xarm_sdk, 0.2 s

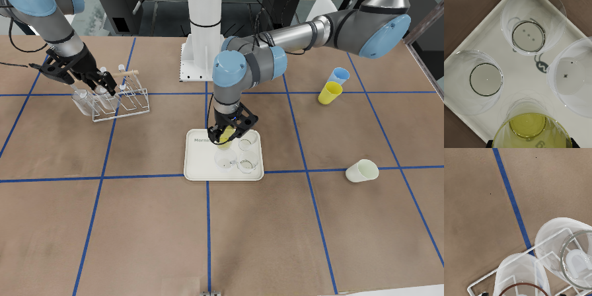R 314 -378 151, 0 0 -100, -36 -93 0, 75. L 474 60 92, 2 2 -100, 67 -74 0, 75. Camera 807 4 704, -41 7 -91, 6 100 5
right.set_servo_cartesian([314.0, -377.7, 151.0, -179.8, -0.2, -21.4])
right.set_gripper_position(722)
left.set_servo_cartesian([474.2, 60.5, 92.1, -179.9, -1.7, 41.9])
left.set_gripper_position(726)

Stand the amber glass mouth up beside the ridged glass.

right.set_servo_cartesian([314.0, -377.5, 147.0, -179.8, -0.2, -21.3])
right.set_gripper_position(719)
left.set_servo_cartesian([474.2, 60.5, 88.1, -179.9, -1.7, 41.9])
left.set_gripper_position(335)
